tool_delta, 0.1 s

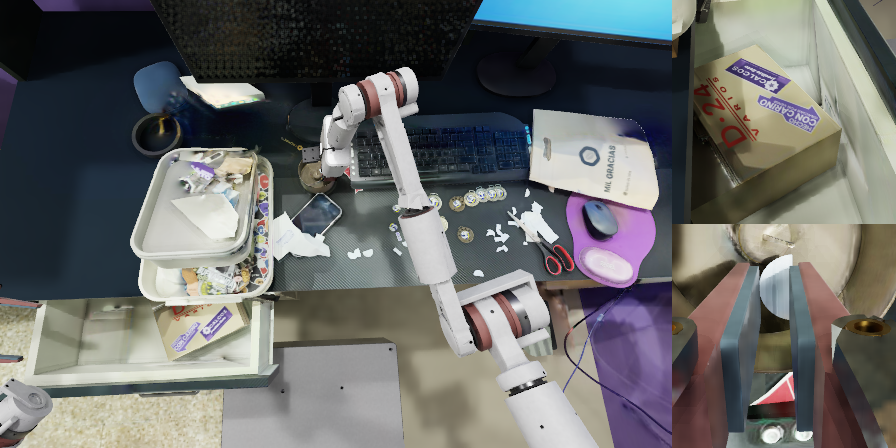R -2 660 298, -10 98 16, -6 -17 98, 10. L -500 586 -40, 91 39 -12, -13 1 -99, 78. Camera 704, 3 97 25, 100 -3 0

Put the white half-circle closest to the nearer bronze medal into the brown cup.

R500500500500500500510 L500500500500500500499
